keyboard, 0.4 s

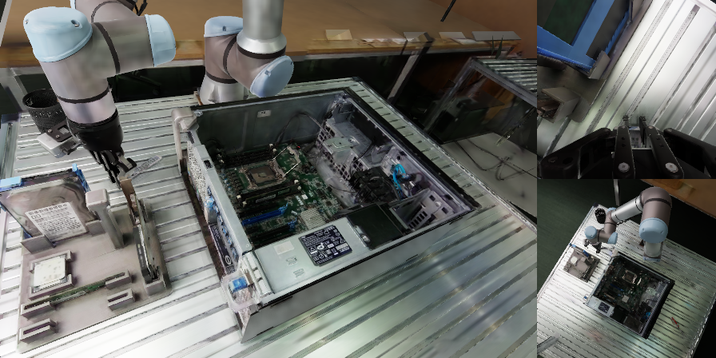R -254 491 402, 1 100 0, -84 1 54, 18. Camera 515, 12 73 67, 99 -16 0

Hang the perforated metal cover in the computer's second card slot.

> r88 x18
